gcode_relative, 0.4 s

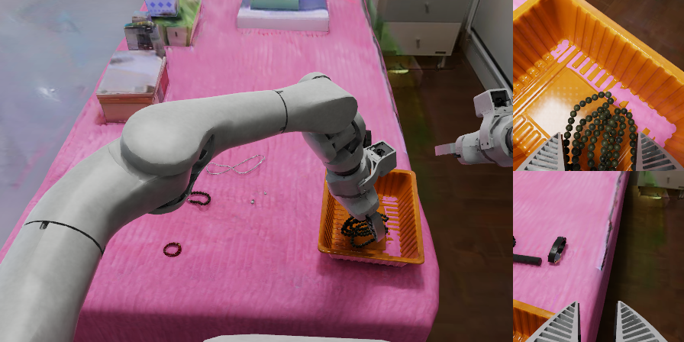R 712 -358 153, 70 12 -71, 18 -98 1, 35. L 575 -174 55, 21 -31 -93, -83 -56 1, 72. Camera -57 21 805, 72 5 -69, 5 -100 -2

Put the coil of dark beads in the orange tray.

T1 G91 G1 X0.0 Y0.0 Z0.0 A0.0 B0.0 C0.0 S37.8
T2 G91 G1 X0.4 Y0.0 Z-13.9 A0.0 B0.0 C0.0 S68.7
